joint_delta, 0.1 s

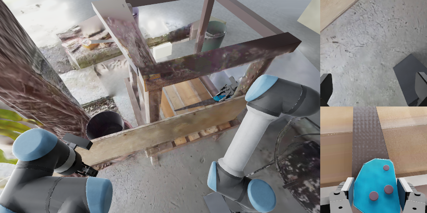R joints -229 -48 83 -94 -58 -137, 586 -574 38, 12 67 -73, 98 -18 -1, 45. L joints -203 -118 117 -90 -90 17, 327 317 308, 1 0 -100, -64 -77 0, 85. Camera 95 100 941, 53 -22 -82, -37 -93 1

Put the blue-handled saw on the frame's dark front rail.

R497493479526498497460
